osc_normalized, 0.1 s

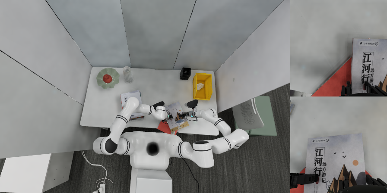R 274 -259 55, 14 31 -94, 41 -88 -23, 44. L 226 -137 53, 2 -29 -96, 39 -88 28, 32. Camera 16 49 1310, 30 1 -95, 6 -100 0

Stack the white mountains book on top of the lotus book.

[0.003, 0.000, 0.005, 0.000, 0.000, 0.000, -0.30, 0.003, 0.000, 0.004, 0.000, 0.000, 0.000, 0.06]
